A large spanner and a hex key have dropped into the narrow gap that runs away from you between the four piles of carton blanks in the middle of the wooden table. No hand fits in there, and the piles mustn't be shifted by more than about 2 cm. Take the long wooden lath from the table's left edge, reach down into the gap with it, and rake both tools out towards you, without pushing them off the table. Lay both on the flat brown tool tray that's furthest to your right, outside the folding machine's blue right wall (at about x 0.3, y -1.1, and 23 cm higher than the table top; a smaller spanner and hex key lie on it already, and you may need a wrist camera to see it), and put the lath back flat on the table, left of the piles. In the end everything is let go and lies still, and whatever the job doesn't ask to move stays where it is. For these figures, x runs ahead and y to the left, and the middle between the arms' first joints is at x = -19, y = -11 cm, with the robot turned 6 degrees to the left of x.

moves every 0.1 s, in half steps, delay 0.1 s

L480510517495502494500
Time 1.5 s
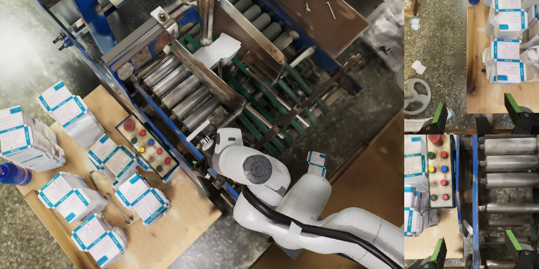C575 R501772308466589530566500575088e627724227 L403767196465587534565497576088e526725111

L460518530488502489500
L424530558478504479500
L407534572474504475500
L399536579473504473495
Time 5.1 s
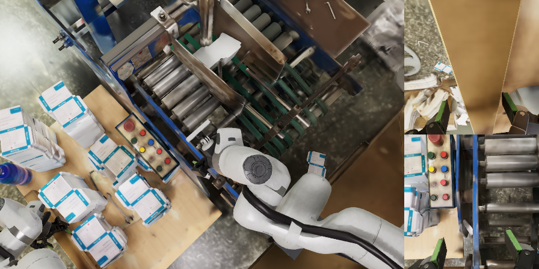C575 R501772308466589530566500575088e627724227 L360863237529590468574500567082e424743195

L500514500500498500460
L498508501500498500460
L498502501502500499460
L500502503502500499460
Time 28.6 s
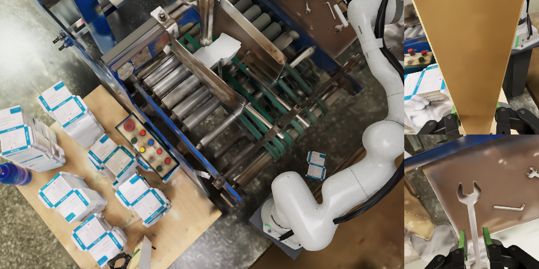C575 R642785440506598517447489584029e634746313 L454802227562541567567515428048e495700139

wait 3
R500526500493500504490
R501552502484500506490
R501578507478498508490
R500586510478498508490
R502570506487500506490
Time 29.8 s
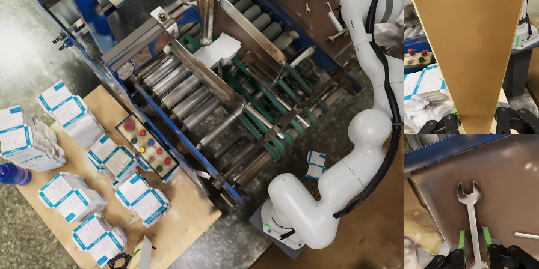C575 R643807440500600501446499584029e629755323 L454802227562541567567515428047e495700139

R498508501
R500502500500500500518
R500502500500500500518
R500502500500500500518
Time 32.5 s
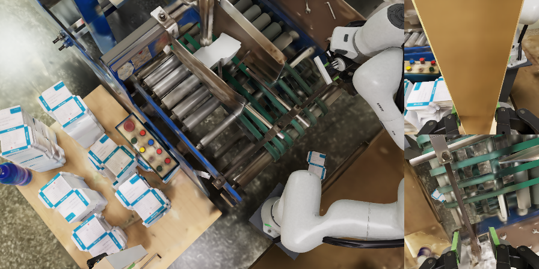C575 R601750365494599510446488584047e648735263 L445772228568541561568496427047e498701137

R426490367497496497500 L478368526492500491490e481496495
R420500372496494498500 L473368527490500491490
R412502375497494500500 L465372527490500491490
R406512381498494501500 L422418510484494493490
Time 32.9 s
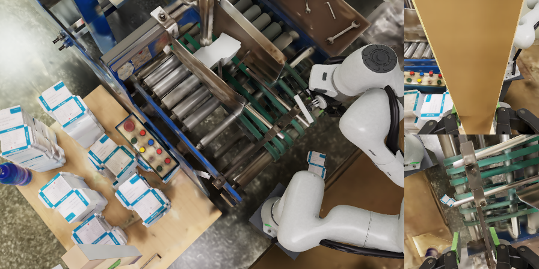C575 R585748337496600509443491581047e648737251 L441744233570541558568487428047e495701137

R404516382500492500500 L384462492479488497490
R397524388498490501500 L362504474477486501490
R395526392500490503500 L369514471477488501490
R392528395500492503500 L372522474476488502490
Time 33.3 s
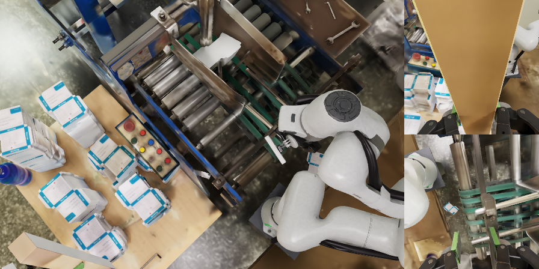C575 R567750315497600508438491578047e648740245 L420737231566548558573477436047e482698143

R392528392500492503500 L369522474476486502490
R391526393497490503500 L367528475473484502490
R390526396497490503500 L371534477471484503490
R390528396498490501500 L379554483467482504490
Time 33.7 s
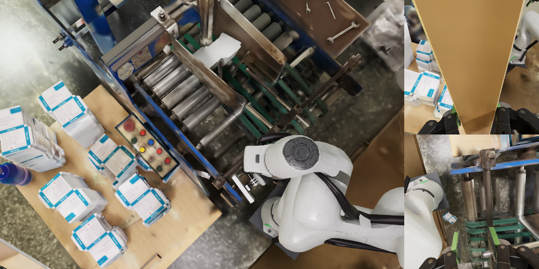C575 R542757290495599509432490573047e647737246 L389744224557562554582466453047e463700151

R392534395498492501500 L383570488463478505490
R392546398497494500500 L405586498460474505490
R391554403497494500500 L422594503459474503490
R392568410497494500500 L445604512458474506490
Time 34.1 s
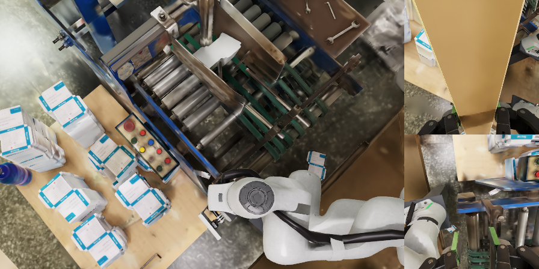C575 R520766269495600508428490569047e639726250 L367760221546578543589459480047e449704158

R397576414494496499500 L456608516458474506490
R403590424493498498500 L473614520458474506490
R403596430 L481618521458474506490
R405602433496502498500 L488622526458474506490
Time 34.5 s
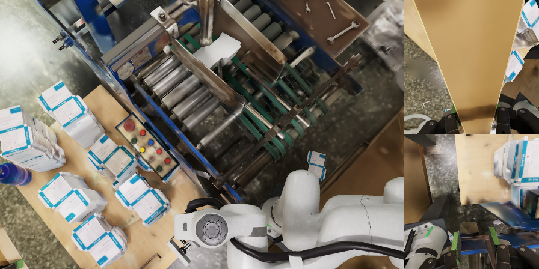C575 R499784252496600506426493567047e622711252 L359783223536590524591461512047e445707164

R407604432493502498500 L492624528458474506490
R405604433493500498500 L490624526458474506490
R404602437496500498500 L489622525458474506490
R405604436496502498500 L492620525457474505490
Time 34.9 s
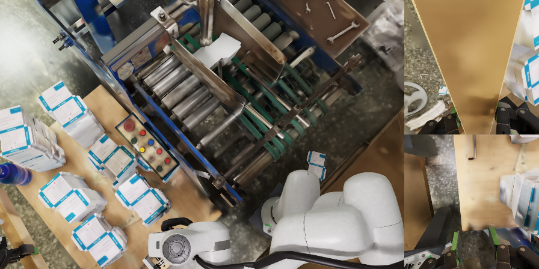C575 R481807238498600503426497567047e594701253 L358809229529596501587473542047e440713174

R406604437496502498500 L492618525457476505490
R412610441 L491604523463480505490
R419616440497502497500 L491588518467482504490
R436604452 L493558511476486502490
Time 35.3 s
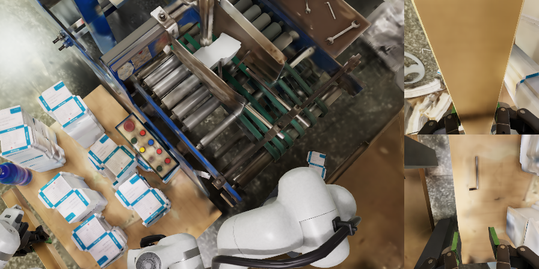C575 R465827226500600501426499567047e563700256 L357832233527594480579490561047e433725187

R448588463 L496544508483490501490
R467558476 L498522504493496501490
R478542479 L499506498
R485518494
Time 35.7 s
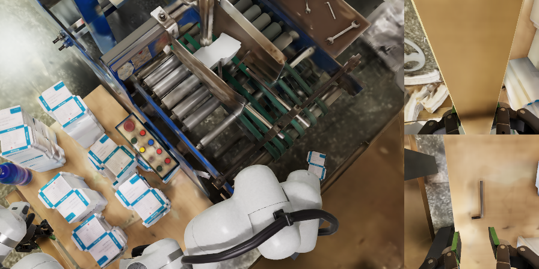C575 R455847216501600500426501567047e538709259 L356841235527591470573500568047e430734194

R490506500
R496500501 L503504500
L503504500
hold
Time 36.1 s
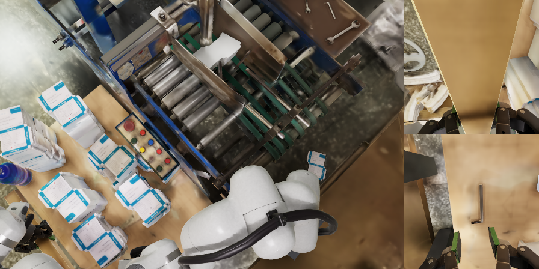C575 R454849216501600500426501568047e536711259 L356841235528591470574500568047e430733194

R497500503
hold
hold
hold
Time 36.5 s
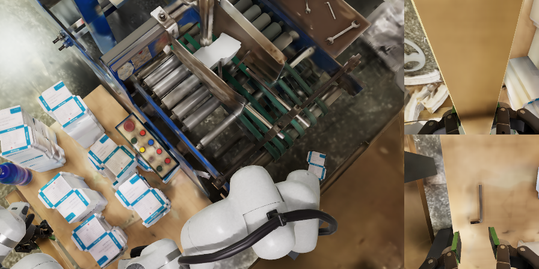C575 R454849216501600500427500568047e536711259 L356841235528591470574500567047e430734194

hold
R494512502498496501494 L505524503500498500490
R487524506498490501494 L512546505500496500490
R481540508500488500491 L520576512500494500490
R476544509500486500494 L523584515500494500490
R481544505500488500494 L516570513
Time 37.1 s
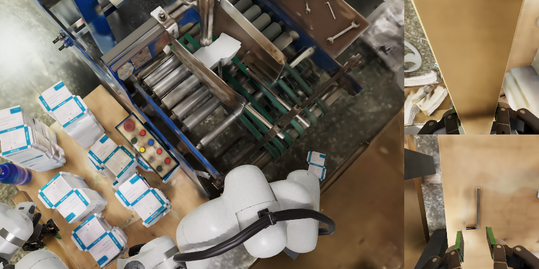C575 R451855217500600500422501562037e531714260 L359852236529591470572500569047e429737196

R487546506500492500500 L509554508500496500490
R493538501 L504534505
R494532499 L504528505
R497520500 L501520504
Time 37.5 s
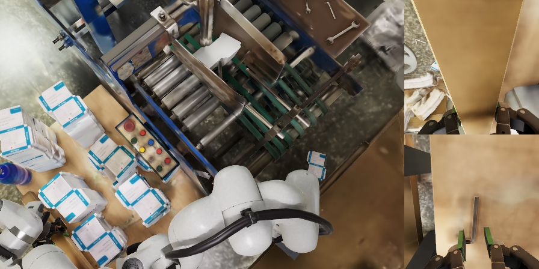C575 R449863218501600500419501558032e525719260 L361863237530591470571500571047e427742199

R498518501 L501514502
R498510501 L500508503
R500504500 L501506502
L501504502503500500525
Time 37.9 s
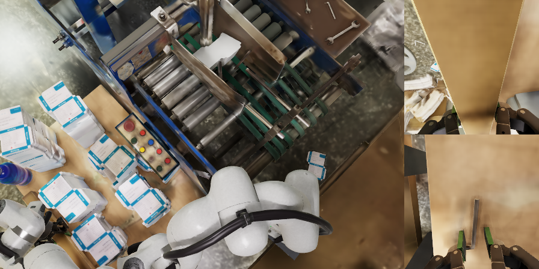C575 R449866218501600500419501558032e523721260 L361866238530591470571500571047e427744199

L501502502503500500525
L500500500500500500525
L502500499500498500518
L502504499500498500508
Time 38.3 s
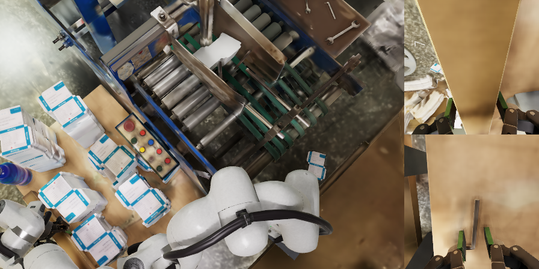C575 R449866218501600500419501558032e523721260 L361865238530591471571499570064e427743199

L500506500
hold
hold
hold
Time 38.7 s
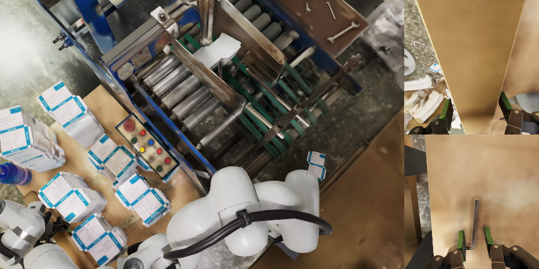C575 R449866218501600500419501558032e523721260 L361866238530591471570499571073e427744199

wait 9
R500506500
R500512500
R497512500
R496514498
R496514498
R497514497
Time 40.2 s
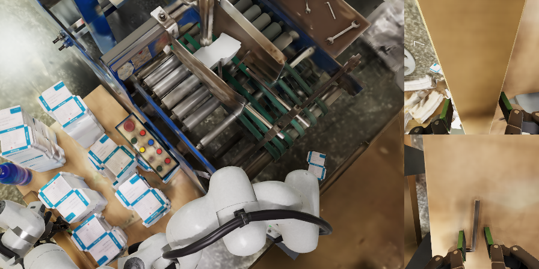C575 R450868218501600500419501558033e522722260 L361866238530591471570499571073e427744199

R496516498
R500500500
hold
hold
hold
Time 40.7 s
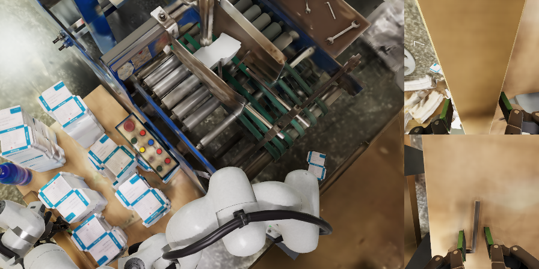C575 R450868219501600500419500558033e522722260 L361866238530591471570499571073e427744199

hold
R499500498500500500468 L499478498
R499498498500500500468 L497456497
R500498500500500500472 L495420491
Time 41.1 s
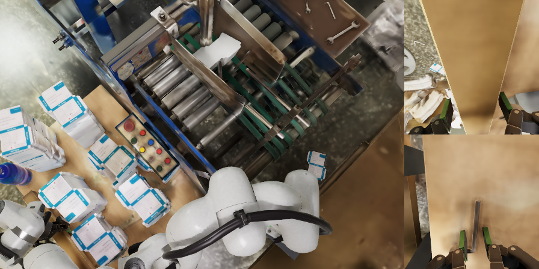C575 R449868218500600500419500558024e522722260 L361864238530591471570499571073e427742199

R500500500500500500481 L493402485
R500500500500500500491 L487398475
R498500501500500500494 L483404470
R498500501500500500494 L480410467
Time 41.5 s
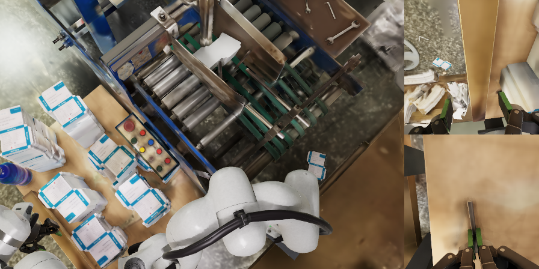C575 R450868218501600500419501558006e522722260 L358844235530591471570499571073e430734194

R500500500500500500494 L480408467
L484422472
L488438476
L493474488
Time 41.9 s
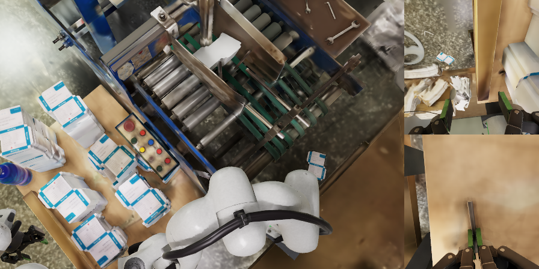C575 R449868218501600500419500558006e522722260 L354826228530591472570499571073e432728190

L499494496
hold
hold
hold
